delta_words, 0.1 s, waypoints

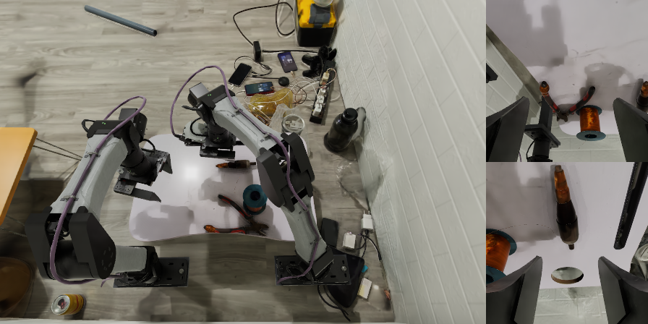R -50 756 425, -6 100 3, 6 -2 100, 59. L -245 727 299, -1 100 -3, 24 3 97, 86. Camera 864, -1 89 45, 100 2 0

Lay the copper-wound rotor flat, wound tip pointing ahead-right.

R right 8 down 37 near 5 tipnear 2 ccw 4 tipright 4 close 1 L left 4 up 7 tipaway 2 cw 1 open 1
